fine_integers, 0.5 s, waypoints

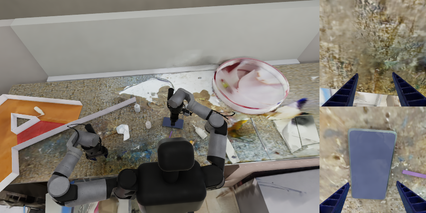R 454 -80 46, 1 1 -100, -99 16 -1, 83. L 220 419 45, -1 0 -100, 19 -98 0, 63. Camera -183 46 1166, 57 -3 -82, -8 -100 -2
45380,-7991,4583,-20319,23845,-7,8268,22014,41876,4544,-31248,-3018,127,6305

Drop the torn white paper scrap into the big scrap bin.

39692,-6430,4220,-28019,14259,6,3362,32295,31979,5397,-31328,-1835,79,6214
